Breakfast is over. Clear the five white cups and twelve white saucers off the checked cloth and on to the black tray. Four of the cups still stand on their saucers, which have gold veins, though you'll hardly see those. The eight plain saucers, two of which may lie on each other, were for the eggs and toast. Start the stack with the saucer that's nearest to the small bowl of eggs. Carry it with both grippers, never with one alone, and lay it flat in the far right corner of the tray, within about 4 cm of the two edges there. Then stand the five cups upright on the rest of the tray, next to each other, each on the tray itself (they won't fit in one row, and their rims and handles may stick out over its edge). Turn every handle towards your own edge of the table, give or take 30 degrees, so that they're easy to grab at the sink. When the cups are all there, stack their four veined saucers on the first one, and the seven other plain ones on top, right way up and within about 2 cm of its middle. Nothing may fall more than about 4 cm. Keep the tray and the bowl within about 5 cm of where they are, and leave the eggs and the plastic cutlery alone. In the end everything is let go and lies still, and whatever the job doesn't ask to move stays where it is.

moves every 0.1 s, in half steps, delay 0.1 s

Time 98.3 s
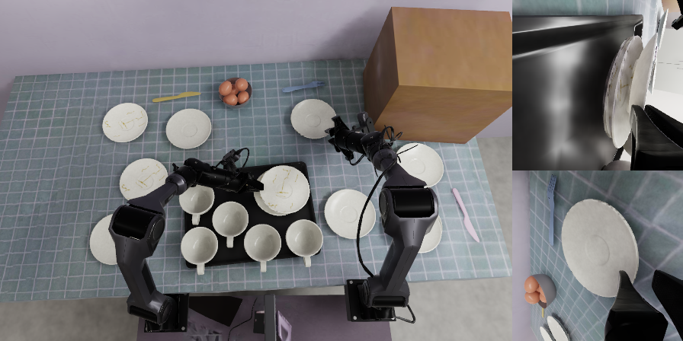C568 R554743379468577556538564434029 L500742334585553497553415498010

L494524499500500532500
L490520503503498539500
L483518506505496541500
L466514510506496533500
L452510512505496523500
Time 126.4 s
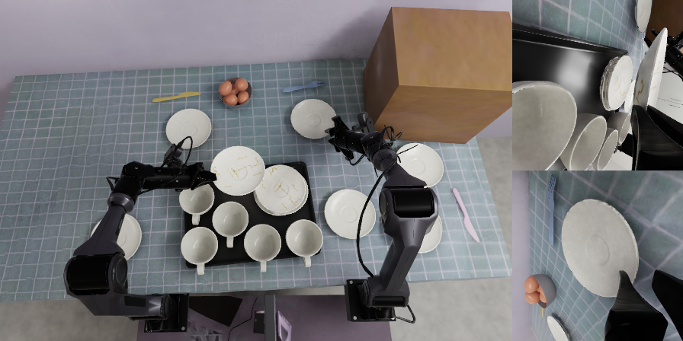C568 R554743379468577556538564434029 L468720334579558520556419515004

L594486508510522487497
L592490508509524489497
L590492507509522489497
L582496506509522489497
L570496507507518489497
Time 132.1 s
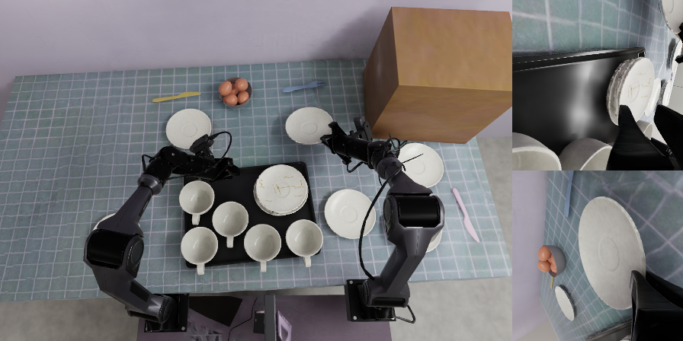C568 R548737372453568556541573446003 L479728341570570514570429506031

R465438441513478512498 L415530554496458501500
R465440439513478512498 L415532552496460501500
R467442439512478514498 L415536552496460501500
R467446439510476513498 L415538550496462501500
R466448437510476513498 L415542550494462501500
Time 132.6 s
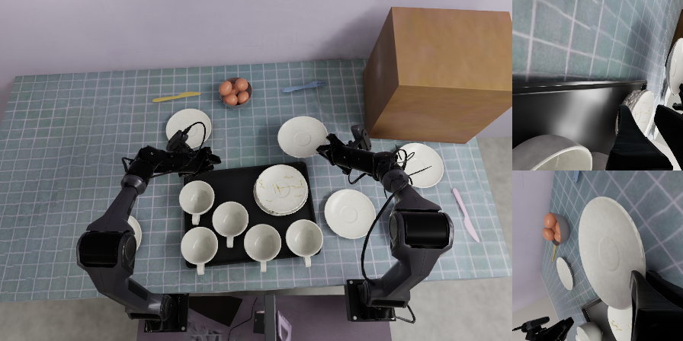C568 R543730359443564552546577456003 L464729351566569529565428523031

R464454435513476512498 L415548548492462503500
R464458433513474512498 L415552548492462503500
R464468433511472511498 L413550549494464501500
R464474435509472511498 L413548549494464501500
R466484437509472511498 L413548549496464501500
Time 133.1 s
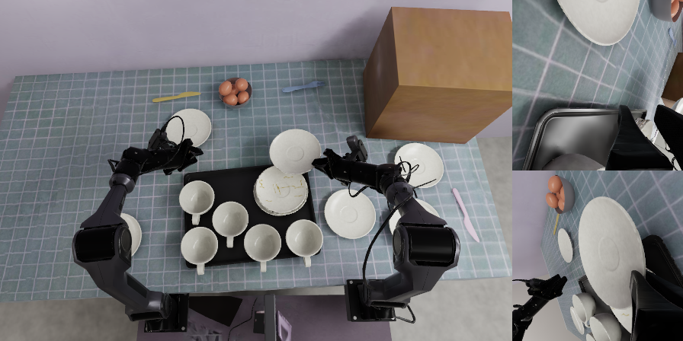C568 R537727346434560544550580466003 L450734359559569541558428538031

R467492439507472511498 L413548549496466503500
R471496446507474509498 L416548546496468503500
R474494454505478509498 L422546541496470503500
R477494463503480508498 L433542532496474503500
R478492469503482510498 L442538527496478501500
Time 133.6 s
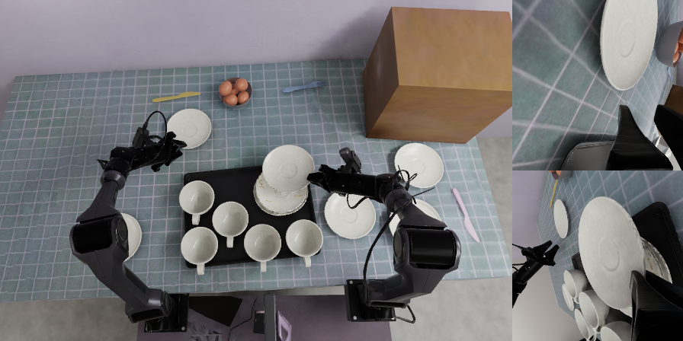C568 R534730336427559535554581476003 L436738368551569551549428548031

R479492471501484510498 L449536522496480501500
R479490473501486510498 L453536518496482503500
R481488475501488510498 L460534515496484503500
R481488477500490512498 L464534514496486503500
R482486480500490512498 L466532512496488503500
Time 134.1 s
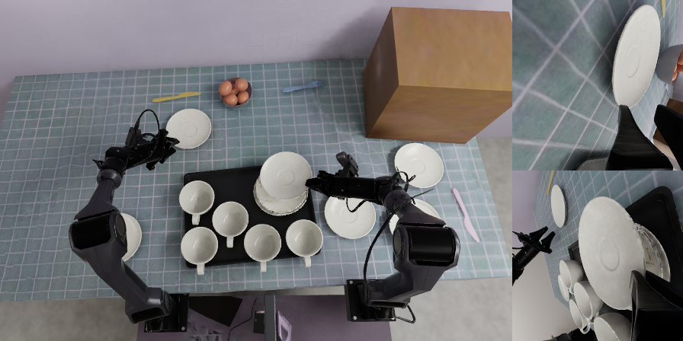C568 R533732333425559530555581480003 L430740371548569555545427552031

R482486480500492512498 L466532512496488503500
R482484482500492512498 L464532512496488503500
R482484482501492510498 L466532510496486503500
R484482486500494512498 L471530508496488503500
R483480488500494512498 L475528505496490503500
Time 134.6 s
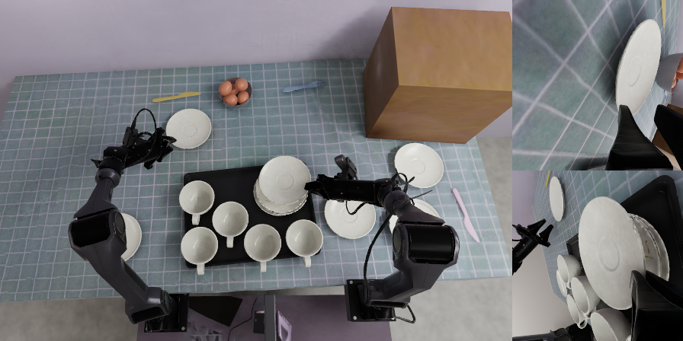C568 R532733331424559528556581482003 L427741373546568556543427553031

R485480490500494512498 L477528503496492503500
R485478490501496510498 L478528501496492503500
R485478490501496510498 L480528501496492503500
R485478492501496510498 L480528501496492503500
R487480492501496510498 L484524500496494503500
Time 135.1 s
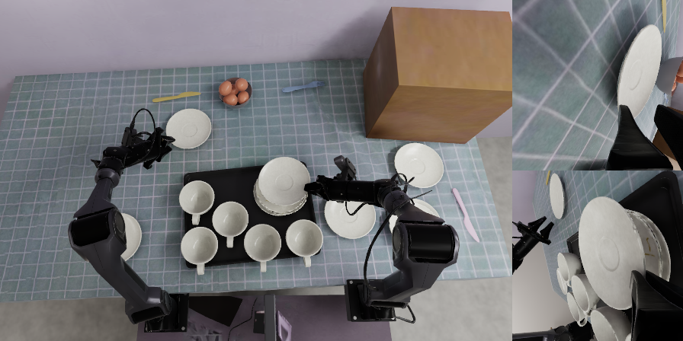C568 R531733330423558527555582482003 L426742373545569557542427554031

R492484497501498506498 L490518499
R496490499 L496510498
R500494502 L499506496
R500498502 L501504496
hold
